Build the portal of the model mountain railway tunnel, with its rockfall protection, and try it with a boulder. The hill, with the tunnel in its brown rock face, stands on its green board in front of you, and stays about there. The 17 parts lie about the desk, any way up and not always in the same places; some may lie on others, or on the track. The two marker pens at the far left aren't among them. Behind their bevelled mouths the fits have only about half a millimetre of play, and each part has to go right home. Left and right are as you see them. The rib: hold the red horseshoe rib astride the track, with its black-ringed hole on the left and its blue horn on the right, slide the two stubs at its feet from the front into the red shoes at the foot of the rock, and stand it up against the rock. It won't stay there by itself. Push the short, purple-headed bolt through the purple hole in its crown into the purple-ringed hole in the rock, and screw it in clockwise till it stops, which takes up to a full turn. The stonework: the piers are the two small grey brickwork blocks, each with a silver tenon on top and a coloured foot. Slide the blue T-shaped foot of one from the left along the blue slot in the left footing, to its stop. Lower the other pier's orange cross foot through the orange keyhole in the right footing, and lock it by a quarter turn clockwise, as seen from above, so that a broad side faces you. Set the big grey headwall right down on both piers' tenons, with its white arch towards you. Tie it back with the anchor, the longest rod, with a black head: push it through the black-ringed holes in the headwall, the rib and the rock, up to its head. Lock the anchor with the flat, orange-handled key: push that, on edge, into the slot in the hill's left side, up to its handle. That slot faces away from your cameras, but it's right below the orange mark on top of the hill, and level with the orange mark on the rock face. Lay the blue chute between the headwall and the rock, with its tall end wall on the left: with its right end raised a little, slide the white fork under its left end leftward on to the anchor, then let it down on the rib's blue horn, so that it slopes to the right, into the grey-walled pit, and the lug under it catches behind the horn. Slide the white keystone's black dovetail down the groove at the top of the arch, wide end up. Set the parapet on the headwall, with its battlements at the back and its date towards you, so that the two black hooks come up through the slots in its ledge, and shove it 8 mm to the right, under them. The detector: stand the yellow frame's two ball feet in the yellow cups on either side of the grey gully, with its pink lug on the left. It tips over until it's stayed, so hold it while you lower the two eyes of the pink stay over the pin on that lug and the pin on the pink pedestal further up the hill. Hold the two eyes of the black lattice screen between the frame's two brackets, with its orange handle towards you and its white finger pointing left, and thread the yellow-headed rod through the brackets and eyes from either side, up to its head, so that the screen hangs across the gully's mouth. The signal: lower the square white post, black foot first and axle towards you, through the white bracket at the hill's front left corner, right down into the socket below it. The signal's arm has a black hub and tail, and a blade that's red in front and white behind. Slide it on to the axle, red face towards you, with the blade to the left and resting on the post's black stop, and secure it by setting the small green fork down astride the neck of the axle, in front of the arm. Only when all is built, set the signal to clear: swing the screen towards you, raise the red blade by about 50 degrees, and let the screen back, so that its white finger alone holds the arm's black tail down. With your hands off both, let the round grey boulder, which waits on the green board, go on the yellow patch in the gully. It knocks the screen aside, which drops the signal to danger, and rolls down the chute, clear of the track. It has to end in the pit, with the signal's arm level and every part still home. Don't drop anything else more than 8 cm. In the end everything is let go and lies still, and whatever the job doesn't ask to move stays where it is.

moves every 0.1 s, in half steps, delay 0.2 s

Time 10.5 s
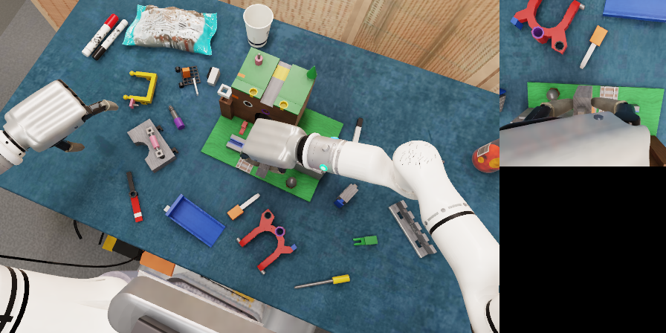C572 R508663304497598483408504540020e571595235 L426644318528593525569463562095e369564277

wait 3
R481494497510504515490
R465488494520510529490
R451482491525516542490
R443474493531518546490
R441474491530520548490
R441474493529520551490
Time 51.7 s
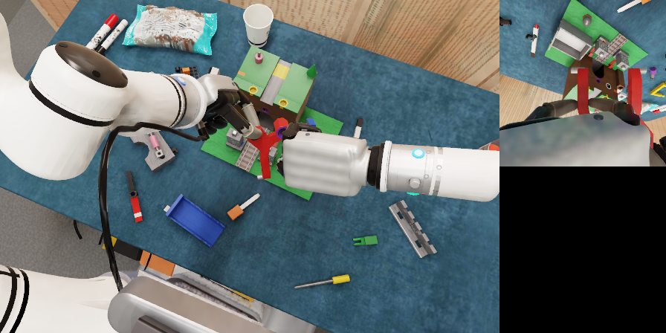C572 R522623298501584554401508489013e563536251 L504615302574556462494561579009e427528301

L499500498500500500495
hold
hold
hold
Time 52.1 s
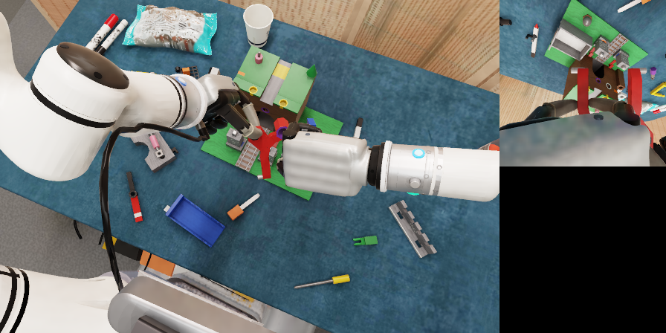C572 R522623297501584554401508489013e563536251 L504615302574556462494561579009e427528301

hold
R498500501500500500519
R500500500500500500519
R500500500502500499513
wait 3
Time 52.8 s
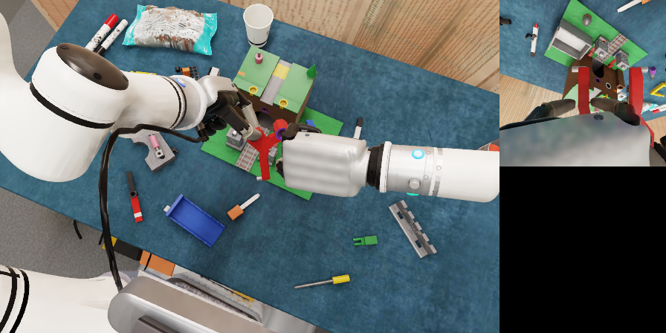C572 R522623297501584555401508489019e563535251 L503615302574556462494561579009e427528301

R500480489
R500462478
R502454467499504503500
R507454458498510505500
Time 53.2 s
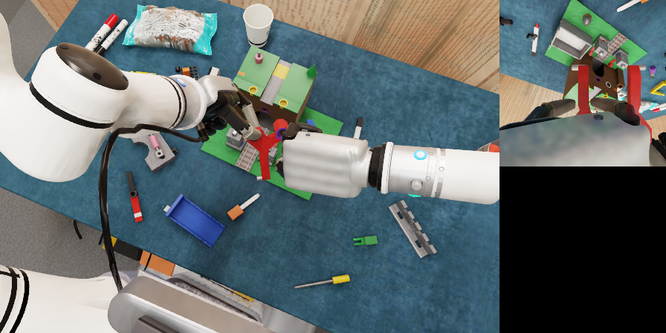C572 R522619296501584555401508490019e563532248 L503615302574556462494561579009e427527301

R527468448495526515500 L493478520502502495495
R546484443494542524500 L485458538504502490495
R565508446491548527500 L471430552502502484495
R567522452491548527500 L461410554499506481495
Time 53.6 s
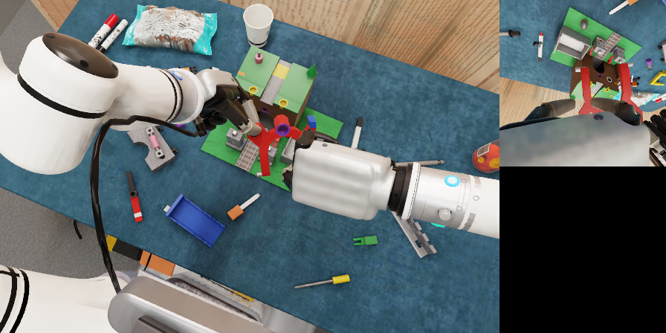C572 R527612286502585553400498507019e568528240 L502611306575554462498559581009e420525298

R569536457491548527500 L458396562498502479495
R567540458491548527500 L457396558496502480495
R571546463493548526500 L456396556496502478495
R574550464493548526500 L454396557495500476495
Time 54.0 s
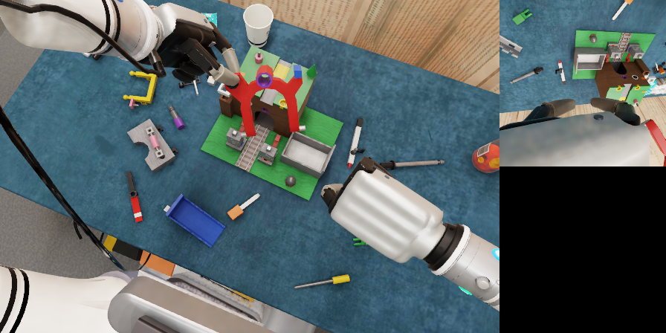C572 R541618277503588548411481541019e580538232 L494592317577547456511558581009e400520287

R571552467493548526500 L452398558496500478495
R570552470494548528500 L451398556496502478495
R571554472495548526500 L449404555496502478495
R571554474494548524500e516568438 L447408556497504477495
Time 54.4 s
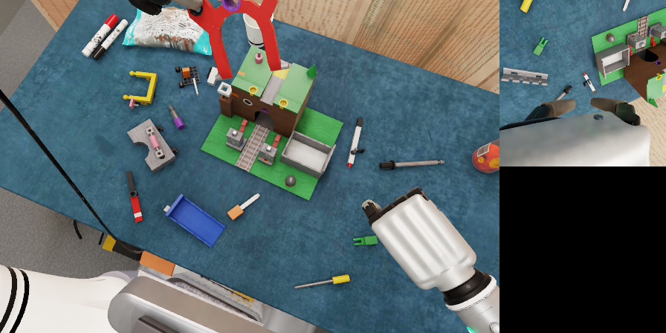C572 R556629270500591542436468570019e588554222 L484570329580536453522555580009e389521279

R566552476495546526500e509560442 L442418560504506479495
R564552477495546526500 L439424563509506479495
R547540483496542521500 L452490558524506484495
R534528488496536517500 L471554546536506488495
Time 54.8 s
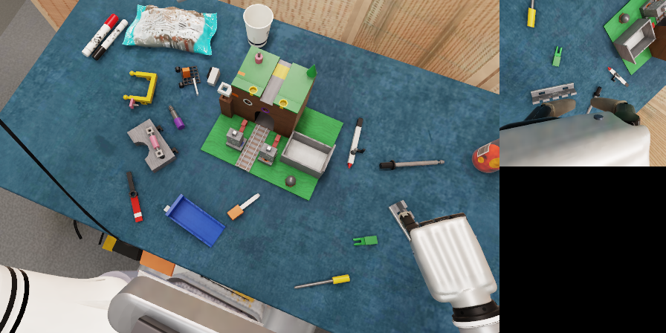C572 R570640265496592538470462588019e590566212 L471552342583527451533547582009e383530281

R515514494498520512500 L491600525535502497495
R506506498500506504500 L508612510532498500495
L522616491529498503495
L522620491528498506495
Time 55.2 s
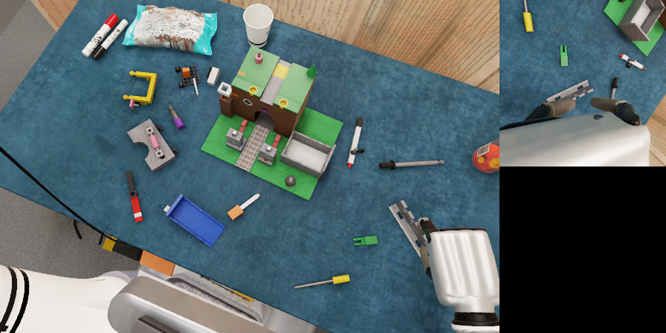C572 R574644264495593537487462592019e590571208 L470569347582537456537524589009e376540281

L524612490525502507495
L515568490517500506495
L519570482523502508495e591396533
L527592483527500509495e582460564
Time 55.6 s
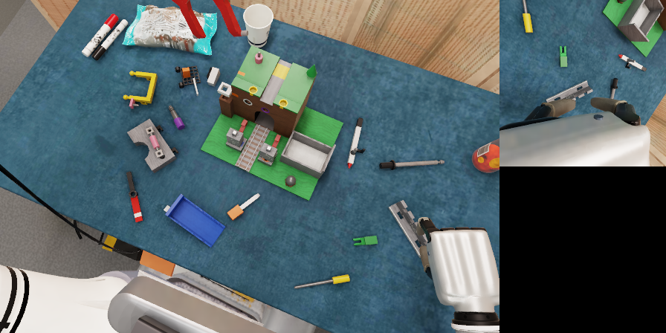C572 R574644264494593537487462592019e590572208 L474591345580546462536514592009e378539282

L525618492522488506495e561530588
L525624492517488506495e543582592
L534620478512494504495
L539616474517498506495
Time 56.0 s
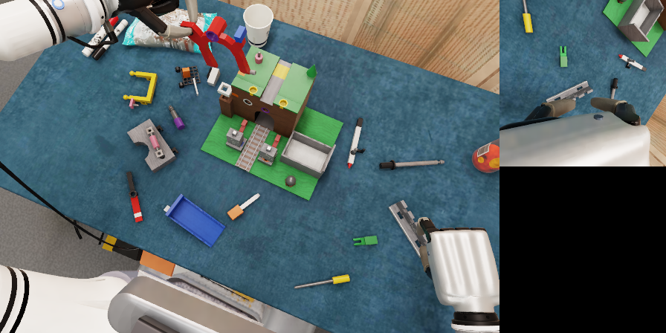C572 R574644264495593537487462592019e590572208 L479612341575560472536498593009e390539293

L539618469516500507495
L538616470516500507495
L539616467516502507495
L537616464514504507495
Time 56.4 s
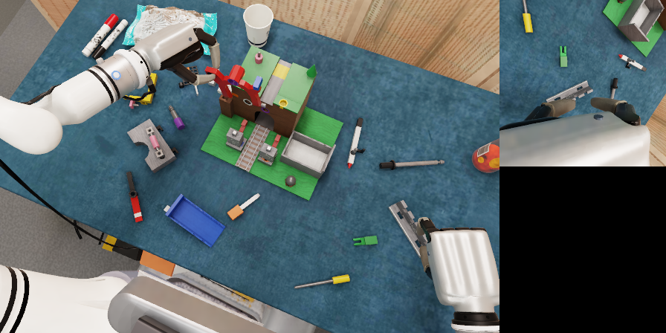C572 R574644264495593537487462592019e590572208 L486635337571568481537487592009e398564304

L536616462514504507495
L529598465513506506495
L523580467510508503495
L512542482504504500495
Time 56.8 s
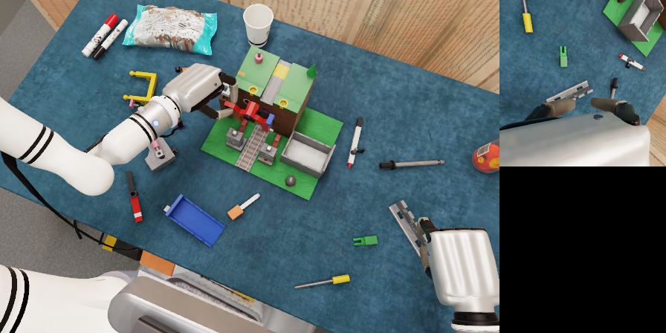C572 R574644264495593537487462592019e590572208 L493658331566574487541479589009e406586304

L504514488
hold
hold
hold
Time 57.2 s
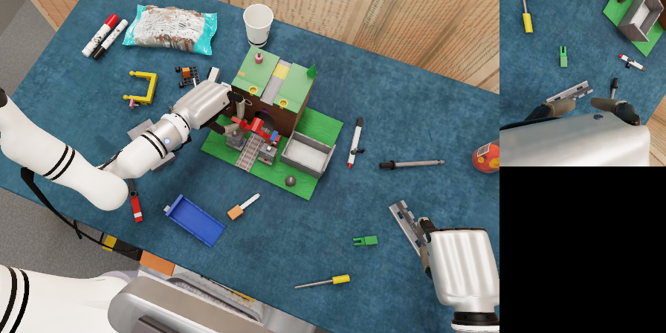C572 R574644264495593537487462592019e590572208 L494663329566574487543477588009e409594301

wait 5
L502506499
L502510499502500499495
L500514500504500499495
L500510500
L501508502511500496495
L502506506520500490495
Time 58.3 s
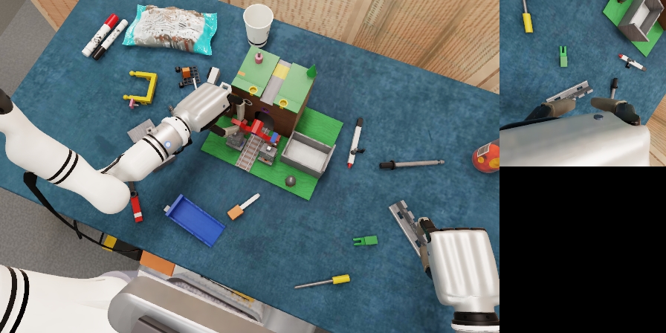C572 R574644264495593537487462592019e590572208 L495665328566574488543476587009e410597299

L502506499512500493495
hold
hold
hold
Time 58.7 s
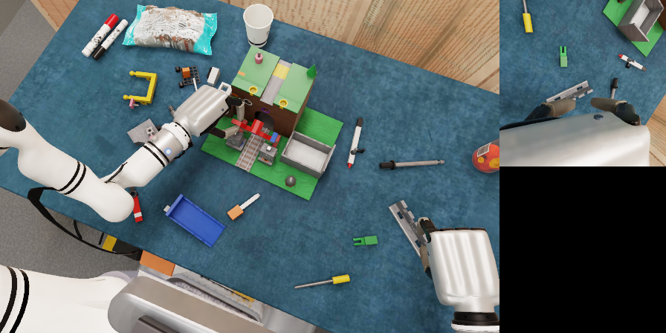C572 R574644264495593537487462592019e590572208 L495666329569572495541467585009e411601297

L504500505
L506500510
L506500510
L502500506
hold
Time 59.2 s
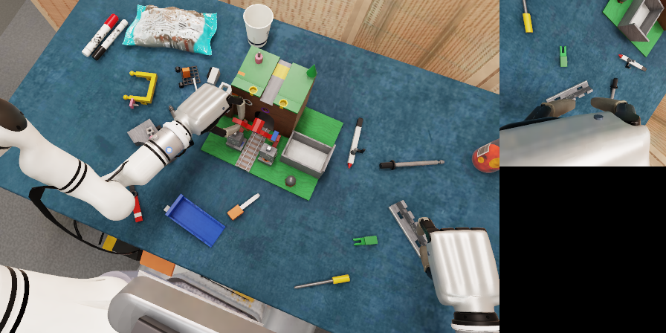C572 R574644264495593537487462592019e590572208 L495666330569572495541466585009e411602297

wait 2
L499504496507500497495
L496506491513500495495
L496506489511500496495
L496508489511500496495
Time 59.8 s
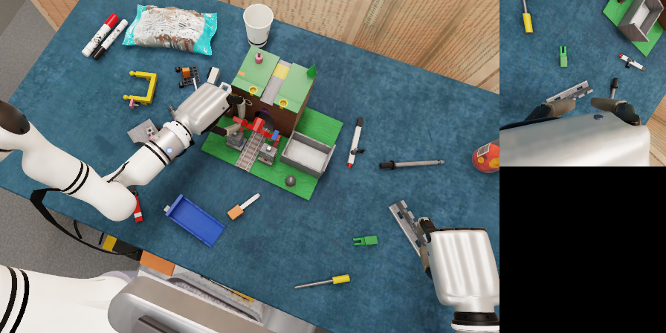C572 R574644264495593537487462592019e590572208 L495666330571570498540461583009e412604295

L495510487513500495495
L494510485515500494495
L496508489509500496495
L498506494
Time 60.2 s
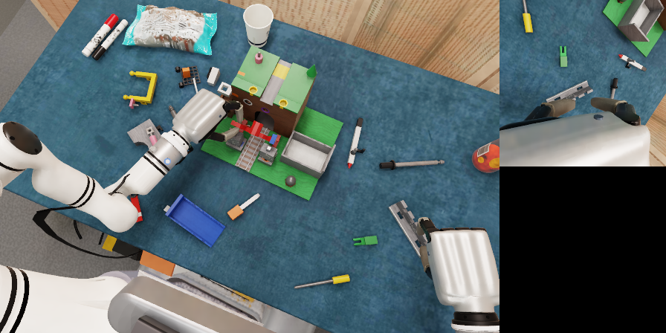C572 R574644264495593537487462592019e590572208 L494667328574567505538452579009e413609290

L499504498
L499504498
L499504498
L499504498
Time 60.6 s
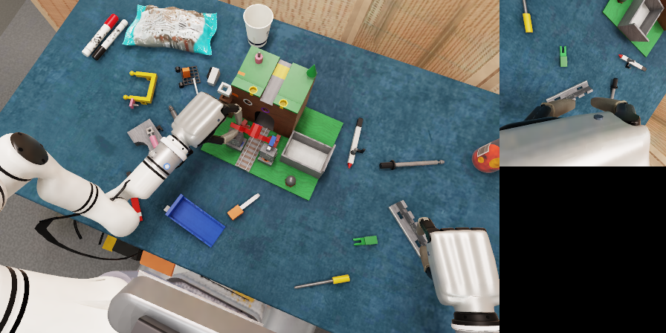C572 R574644264495593537487462592019e590572208 L494667327575566506538450578009e414611288

L499504498
L499504498
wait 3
L499502498500500500518
L499502498500500500518
L500502500500500500510
L500492506501498497505
L500492504
L499496503
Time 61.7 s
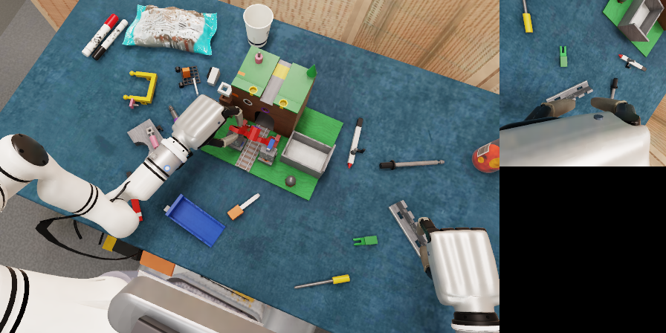C572 R574644264495593537487462592019e590572208 L494668327574567505538451578015e414611288

L485484500
L470472499
L459458495
L456450487
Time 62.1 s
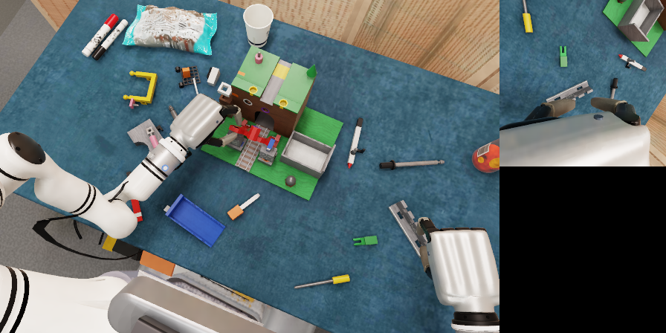C572 R574644264495593537487462592019e590572208 L492665326575566505538451579016e411609289

L457440478
L456436477
L455434473e438458501
L455434473e436456496
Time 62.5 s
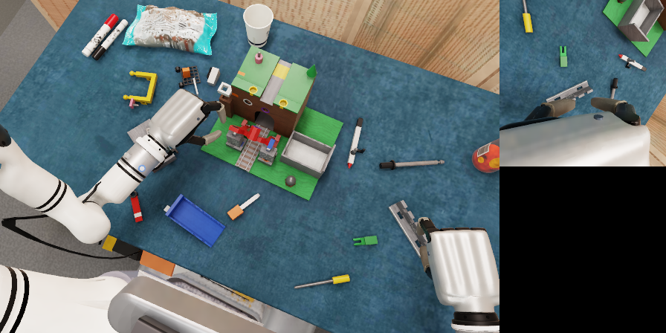C572 R574644264495593537487462592019e590572208 L484654322575566505538451579016e401602292

L455434473
L454434471
L457438474
L462444476
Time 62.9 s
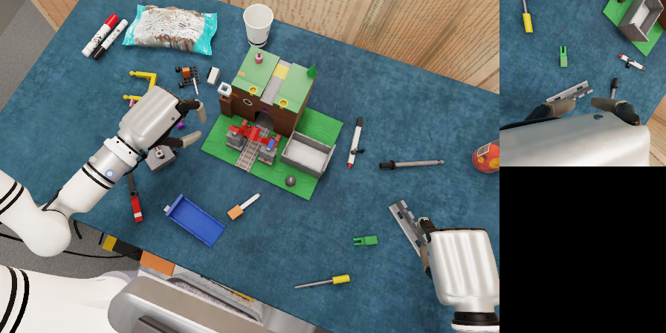C572 R574644264495593537487462592019e590572208 L475640315575566505538451579016e391593292

L478468487e470474488
L490490497e483490490
hold
hold
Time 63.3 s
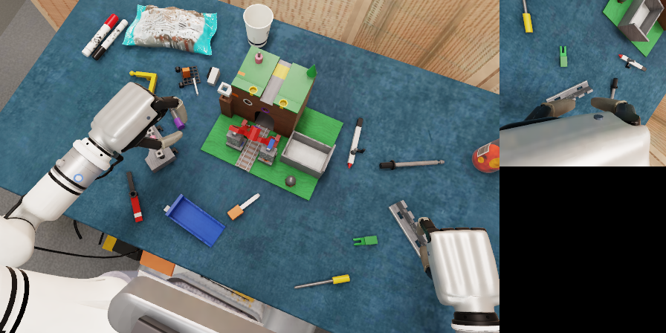C572 R574644264495593537487462592019e590572208 L470633312575566506537451579016e385588291

hold
L487500510503498503500e491494493
L453502534509490505500e469484476
L405504559513480512500e445470453
L361504573517472521500e428454432
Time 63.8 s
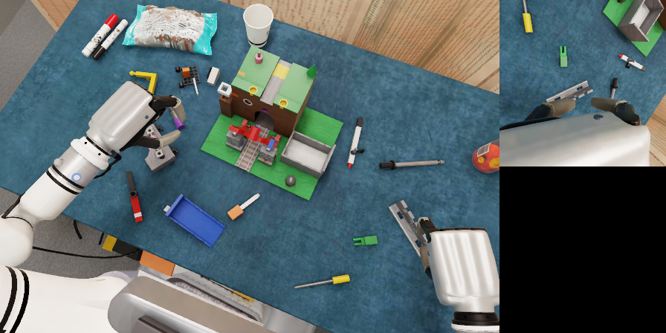C572 R574644264495593537487462592019e590572208 L467633315574567509536449578016e381585287

L332504569517470527500e426444418
L317506554515472533500e437438411
L324504534510476537500e452436418
L353502516506480532500e467444434
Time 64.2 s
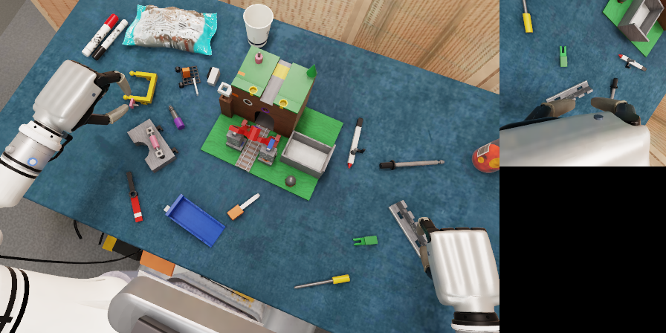C572 R574644264495593537487462592019e590572208 L434634329557576531529446579016e370576274

L407500505504488520500e483466457
L461500500501496508500e493484483
L494500500
hold
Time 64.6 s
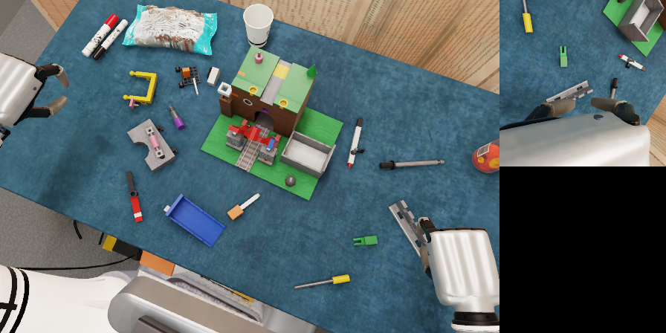C572 R574644264495593537487462592019e590572208 L414634331541583538530448580016e364569264

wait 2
L514518503502500516511
L530536505506500532511
L559552502507502538508
L575562500507504545500
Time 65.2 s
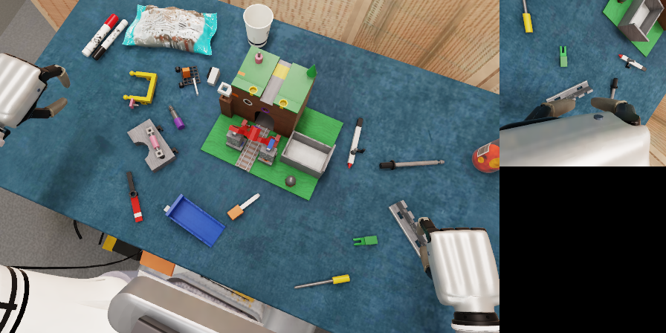C572 R574644264495593537487462592020e590572208 L416638331530586541537450578022e365572265

L588568495505508545500
L590568492504510543500
L593568491504512542500
L597570489504514543500
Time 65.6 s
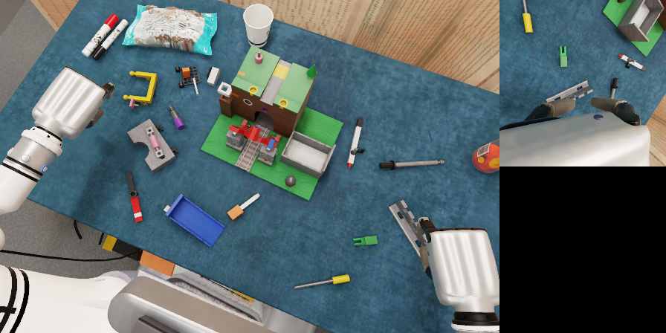C572 R574644264495593537487462592020e590572208 L431651331498588547558463573024e370585268

L597572489504518542500
L595574490502522542500
L585578498504524542500
L581582502504526537500
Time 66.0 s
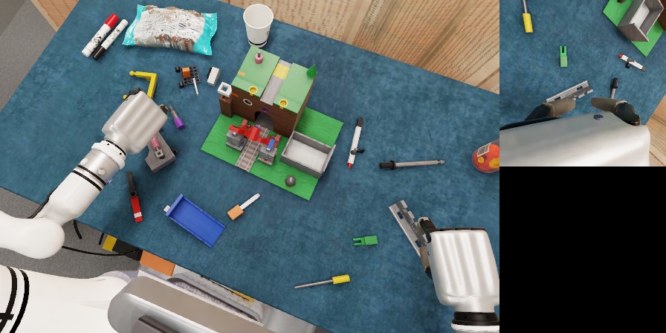C572 R574644264495593537487462592020e590572208 L449665330474581553576483563024e381600273

L551574514505520528500
L530564520504516520500
L510536513502508510500
L507510501
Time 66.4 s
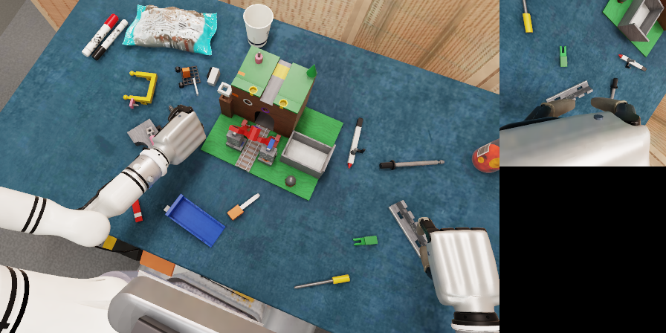C572 R574644264495593537487462592020e590572208 L459681333465571561586500550024e392608278

L504500499
hold
hold
L498510505
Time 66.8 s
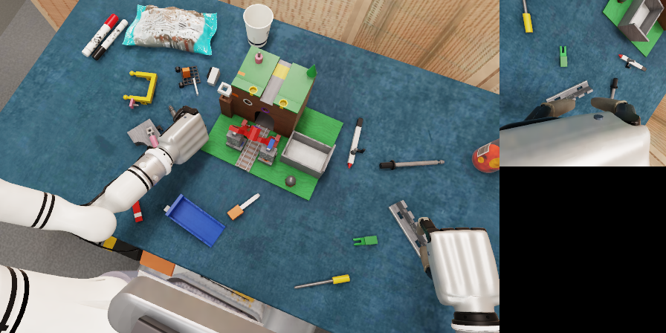C572 R574644264495593537487462592020e590572208 L460682334465571561587500549024e394609279

L494518513
L494518513
L499510507
L500508504
L498510505
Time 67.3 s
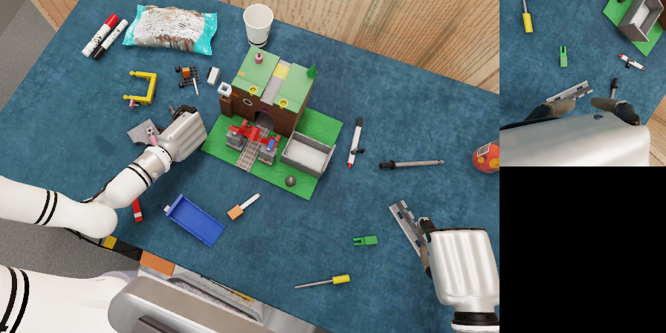C572 R574644264495593537487462592020e590572208 L458685336465571561587500549024e395609280

L499512507
L499510507
L499510507
L499506503
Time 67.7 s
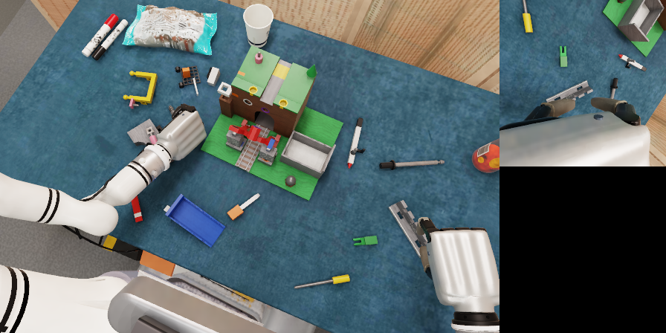C572 R574644264495593538487462592020e590572208 L457687338465571561587500549024e396609280

hold
hold
hold
hold
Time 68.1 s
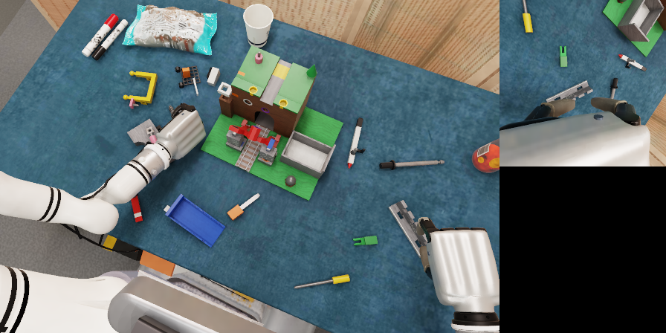C572 R574644264495593538487462592020e590572208 L457688338465571561587500549024e396609280

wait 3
L500500500500500500472
L500500500500500500472
L500500500500500500487
L500500500500500500487
L500500500500500500487
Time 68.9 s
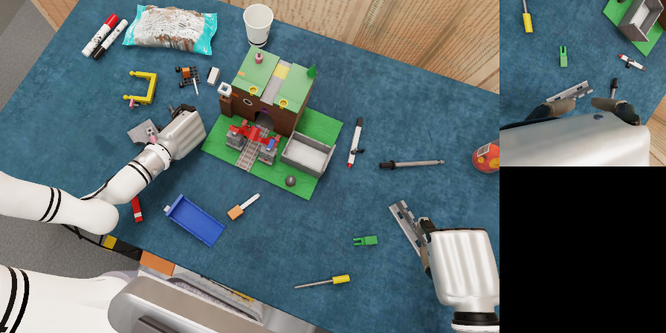C572 R574644264495593538487462592020e590572208 L457688338465571561587500549018e395608281

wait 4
L500478500
L500454500
L501430493501514508490
L503418481503528518490
L519410462503540525490
L530408447504546526490
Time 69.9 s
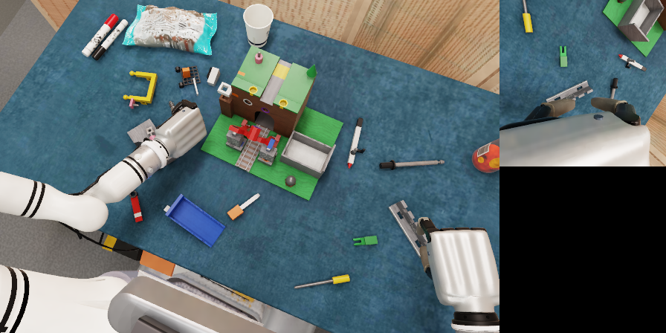C572 R574644264495593538487462592020e590572208 L460674335469569565592505539018e390600285

L544430433502548527490
L549452429503548529490
L562488424503548529490
L570510422503548529490
